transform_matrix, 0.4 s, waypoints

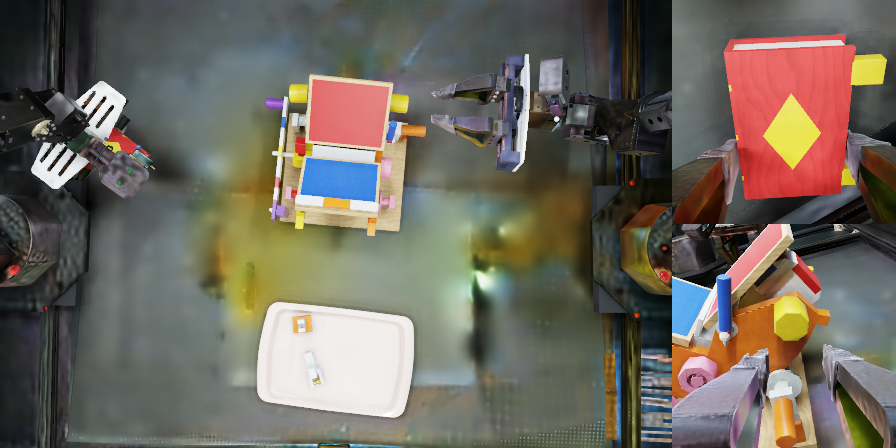R 183 -133 112, 10 100 -1, 98 -10 -18, 28. L 144 345 24, 0 1 -100, -80 60 1, 52. Camera -6 -4 846, 4 1 -100, 1 -100 -1
right matrix: 0.181 0.979 0.099 0.183 -0.013 -0.098 0.995 -0.133 0.983 -0.181 -0.005 0.112; gripper: 0.028
left matrix: -0.598 -0.801 -0.003 0.144 -0.801 0.598 0.009 0.345 -0.005 0.008 -1.000 0.024; gripper: 0.052

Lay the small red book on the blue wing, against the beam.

right matrix: 0.180 0.978 0.102 0.183 -0.015 -0.101 0.995 -0.133 0.984 -0.181 -0.004 0.112; gripper: 0.029
left matrix: -0.436 -0.891 -0.130 0.156 -0.897 0.442 -0.020 0.274 0.075 0.108 -0.991 0.100; gripper: 0.011
